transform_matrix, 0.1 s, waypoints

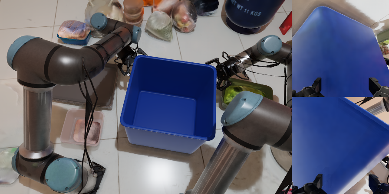R 577 -91 186, -60 70 -40, 49 71 51, 87. L 532 200 175, -49 -84 -23, 80 -54 25, 88. Camera 7 9 1016, 43 14 -89, 33 -94 1
right matrix: -0.634 0.489 -0.599 0.577 -0.108 0.711 0.695 -0.091 0.766 0.505 -0.398 0.186; gripper: 0.087
left matrix: 0.338 0.801 -0.494 0.532 0.059 -0.542 -0.838 0.200 -0.939 0.254 -0.231 0.175; gripper: 0.088

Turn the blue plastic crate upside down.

right matrix: -0.635 0.490 -0.598 0.573 -0.108 0.710 0.696 -0.080 0.765 0.507 -0.397 0.186
left matrix: 0.339 0.799 -0.497 0.533 0.058 -0.545 -0.836 0.189 -0.939 0.254 -0.231 0.175
